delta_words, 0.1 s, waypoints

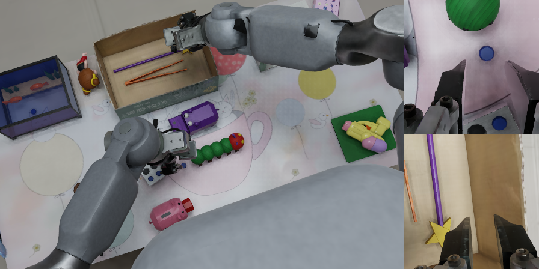R -66 1089 522, -40 84 36, -28 -49 83, 20. L -58 1163 196, 26 96 3, 13 0 -99, 30. Camera 1221, 0 97 22, 100 0 0

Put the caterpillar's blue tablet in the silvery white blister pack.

R up 10 near 1 tipnear 1 tipright 1 close 1 L right 0 tipaway 0 close 1
